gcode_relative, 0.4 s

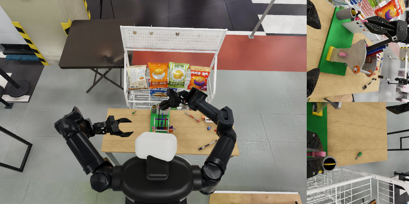R 552 -39 130, 4 71 -70, 100 -5 0, 10. L 384 153 148, 24 -85 -47, -96 -26 0, 80. Camera -112 20 1347, 50 -1 -86, 0 -100 1

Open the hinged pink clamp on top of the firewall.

T1 G91 G1 X-0.4 Y-1.9 Z8.3 A1.7 B-0.1 C-0.1 S0.0
T2 G91 G1 X0.0 Y0.0 Z0.0 A0.0 B0.0 C0.0 S80.4
